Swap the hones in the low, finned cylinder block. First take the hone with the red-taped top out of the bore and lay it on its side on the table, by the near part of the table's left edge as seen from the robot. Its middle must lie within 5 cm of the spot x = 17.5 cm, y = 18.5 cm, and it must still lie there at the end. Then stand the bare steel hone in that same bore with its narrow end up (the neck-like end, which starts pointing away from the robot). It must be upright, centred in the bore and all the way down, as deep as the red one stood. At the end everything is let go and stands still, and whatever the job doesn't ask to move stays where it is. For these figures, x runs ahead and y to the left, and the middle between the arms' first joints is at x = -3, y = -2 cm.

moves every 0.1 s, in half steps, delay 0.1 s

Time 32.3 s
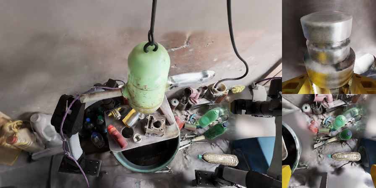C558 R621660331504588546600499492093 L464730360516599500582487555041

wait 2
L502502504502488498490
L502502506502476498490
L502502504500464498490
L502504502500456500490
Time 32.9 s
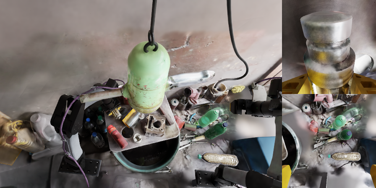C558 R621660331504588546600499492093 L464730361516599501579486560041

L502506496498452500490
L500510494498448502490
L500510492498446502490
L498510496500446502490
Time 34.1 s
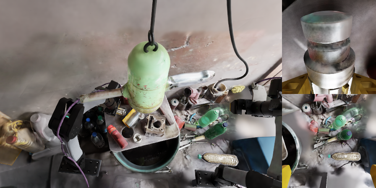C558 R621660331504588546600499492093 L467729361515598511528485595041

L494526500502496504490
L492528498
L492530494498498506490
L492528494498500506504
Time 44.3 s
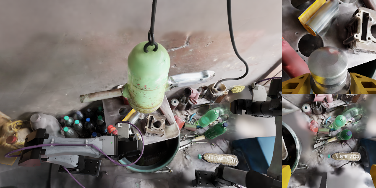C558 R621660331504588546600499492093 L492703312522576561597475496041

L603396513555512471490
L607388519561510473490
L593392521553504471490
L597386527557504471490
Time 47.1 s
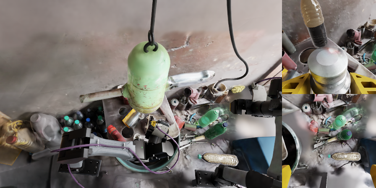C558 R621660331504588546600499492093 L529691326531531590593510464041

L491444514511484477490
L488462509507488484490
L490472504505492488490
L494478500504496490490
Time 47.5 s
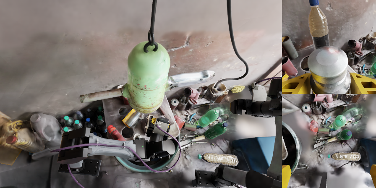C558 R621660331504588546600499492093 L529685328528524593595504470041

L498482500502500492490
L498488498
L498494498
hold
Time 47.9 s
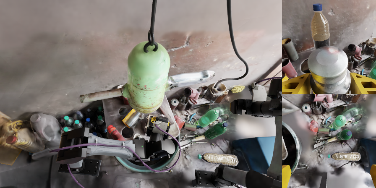C558 R621660331504588546600499492093 L528682328527521594596500472041

L500508498
L500514498498502506490
L500514498498502506490
L500514498498502506490
L500514498498502506490
L500512498498502506490
L500512498498502506490
L500518504498500506490
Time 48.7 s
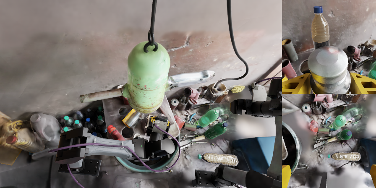C558 R621660331504588546600499492093 L528681328527521594596499472041

L503524512
L503534524498496504490
L504546534496492506490
L508556538498492506490
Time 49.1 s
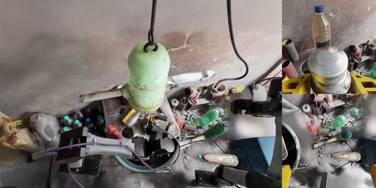C558 R621660331504588546600499492093 L528681330526521594596500473041

L512560533498492506490
L515554527498494504490
L515546519
L517538517
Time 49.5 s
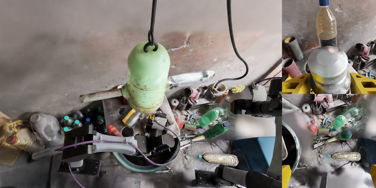C558 R621660331504588546600499492093 L527687335521523595597504478041

L517536515498498498490
L515538513
L512542509
L512542507
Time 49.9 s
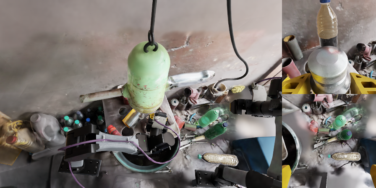C558 R621660331504588546600499492093 L527689337520523595598503479041

L512538505
L510536504
L508536504
L508536504
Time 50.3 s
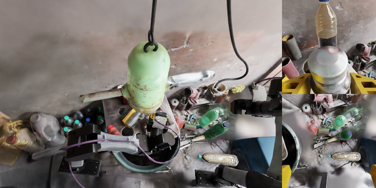C558 R621660331504588546600499492093 L528690337520523595598502479041

L508536504
L508536504
L504532504
L502518502
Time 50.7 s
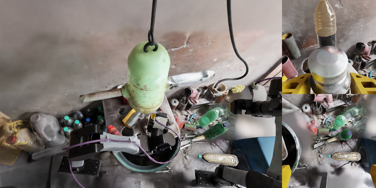C558 R621660331504588546600499492093 L529693337520523595598503479041

L500504502
hold
hold
hold
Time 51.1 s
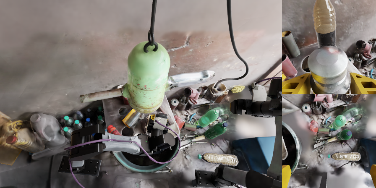C558 R621660331504588546600499492093 L529694337520524595598503479041

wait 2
L500502500
L500506500
L500512502
L500518502
L498524502500498500490
L496528500
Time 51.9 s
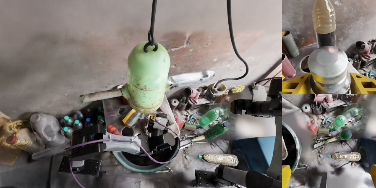C558 R621660331504588546600499492093 L529695338520523595598502479041

L496530500
L496528500
L498522500
L498520500
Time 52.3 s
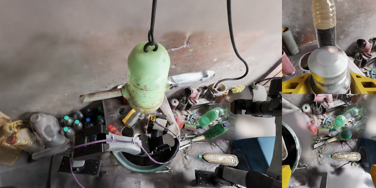C558 R621660331504588546600499492093 L529699338520524595598503479041

L498518500
L496522500
L496524500
L494524500
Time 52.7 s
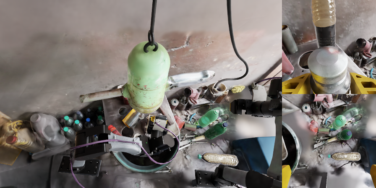C558 R621660331504588546600499492093 L529701338520524595598502479041

L496518500
L496512500
L496508500
L496506500
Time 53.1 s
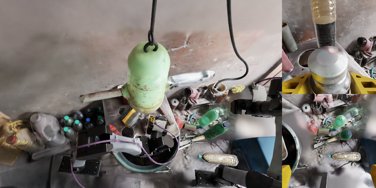C558 R621660331504588546600499492093 L529702338520524595598502479041

L496508500
L496508500
L496508500
L496506500
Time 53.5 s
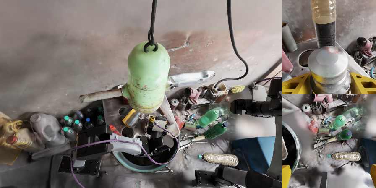C558 R621660331504588546600499492093 L529703338520524595598502479041

hold
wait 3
L502506498
L502516496
L502528494
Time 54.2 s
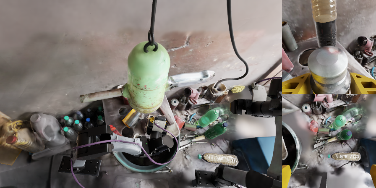C558 R621660331504588546600499492093 L529704338520524595598502479041

L502534494
L500526494
L502518494
L502512494
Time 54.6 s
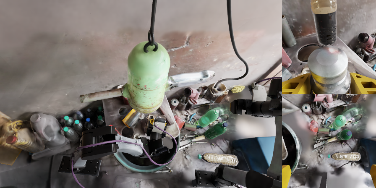C558 R621660331504588546600499492093 L529710338519525595598503479041

L502514494
L500514494
L500516494
L500514494
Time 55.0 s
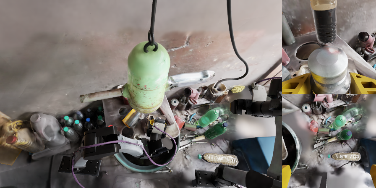C558 R621660331504588546600499492093 L529712338519524595598503479041

L500512494
L500506494
L500502494
L500502494
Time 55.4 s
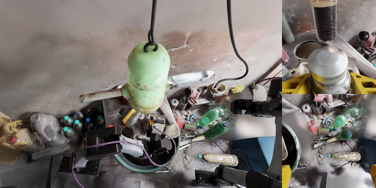C558 R621660331504588546600499492093 L529714338519524595598502480041

L500502494
L500502494
L500502496
hold
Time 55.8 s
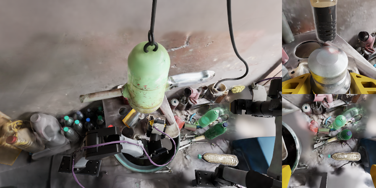C558 R621660331504588546600499492093 L529714338519524595598502480041

hold
L498502500
L498502502
L496502504
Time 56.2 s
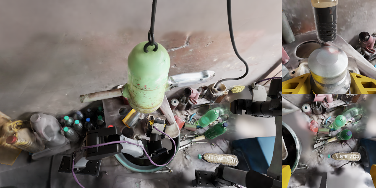C558 R621660331504588546600499492093 L529714338519523595598502480041

L496502504
L498502502502500502514
L500502500502500502508
L500502502500502504507
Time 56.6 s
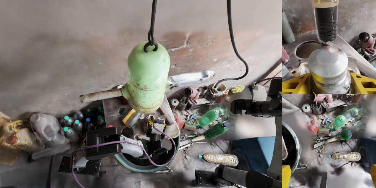C558 R621660331504588546600499492093 L528713338518522596598500482046

L502514498496506510500
L504520496495508512500
L504520496495508512500
L502520496494508510500
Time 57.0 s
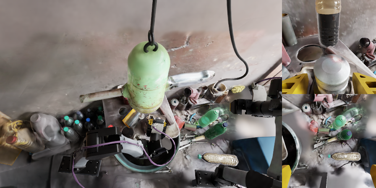C558 R621660331504588546600499492093 L528711338517519597599498483049

L502520496494506510511
L502518496494506508511
L500514498496504506507
L500510498
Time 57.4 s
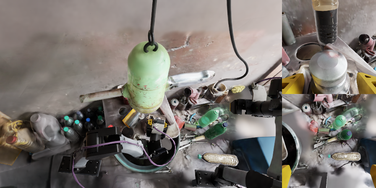C558 R621660331504588546600499492093 L529713338519522596598501480059

L498506498
L498504500
L495500488500502500500
L495494476500506500500
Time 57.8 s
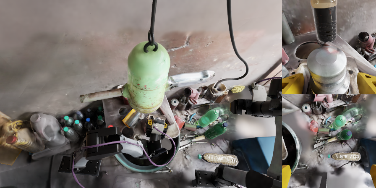C558 R621660331504588546600499492093 L528714338519523595598502479060

L490488456498512502511
L493472442498516498511
L497466448498514496506
L502460454498512492507
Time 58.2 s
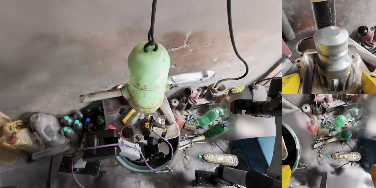C558 R621660331504588546600499492093 L526716332523525594596507474070

L500460464498508490507
L496462464498508490500
L498464468498508490500
L499466474499506488500
